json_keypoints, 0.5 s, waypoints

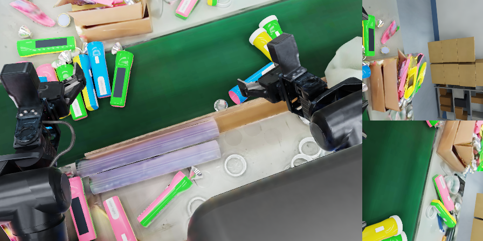R 433 -223 133, 72 17 -67, 25 -97 2, 101. L 530 223 262, 91 -20 -36, -22 -97 -3, 100. Camera 137 71 916, 28 -10 -95, -32 -95 0
{"right": {"points": [347.0, -243.7, 214.2, 418.0, -164.7, 131.9, 448.6, -281.6, 134.8]}, "left": {"points": [421.0, 246.7, 305.8, 517.2, 165.0, 260.5, 543.6, 281.6, 264.2]}}

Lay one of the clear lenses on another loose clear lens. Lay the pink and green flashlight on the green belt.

{"right": {"points": [333.3, -255.5, 217.2, 381.1, -182.3, 118.5, 428.6, -280.1, 129.4]}, "left": {"points": [370.1, 226.2, 291.5, 445.0, 142.7, 223.3, 486.9, 240.0, 233.2]}}
